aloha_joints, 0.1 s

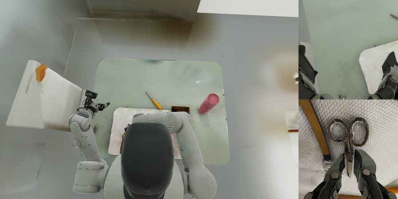R joints -168 107 126 -76 0 -17 37, 318 56 12, 0 0 -100, 94 35 0, 16. L joints 82 -86 -117 -118 60 -34 -70, 461 340 220, 80 -23 -56, -27 -96 2, 121. Camera 65 -16 1336, 35 2 -94, 6 -100 0
[1.431, -1.493, -2.049, -2.052, 1.050, -0.599, -1.225, 1.00, -2.929, 1.872, 2.198, -1.331, 0.008, -0.300, 0.647, 0.13]

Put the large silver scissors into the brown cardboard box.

[1.431, -1.493, -2.049, -2.052, 1.050, -0.599, -1.225, 1.00, -2.901, 1.863, 2.209, -1.365, 0.018, -0.295, 0.655, 0.00]
